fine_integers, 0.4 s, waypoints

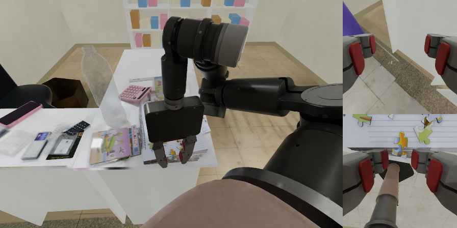R 268 -258 14, -1 0 -100, -53 -85 1, 53. L 607 413 -226, 74 0 -68, -1 -100 -2, 106. Base. Head -44 45. Camera 59 -54 532, 52 -48 -70, -68 -73 0
26794,-25848,1400,30150,-8595,-101,5312,60746,41339,-22570,-28627,296,-12604,10562,0,0,0,-7691,7845

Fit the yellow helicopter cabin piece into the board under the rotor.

26838,-25699,1168,30168,-8609,-99,5097,60745,41341,-22570,-28613,318,-12603,10600,-4,-2,2,-7689,7844
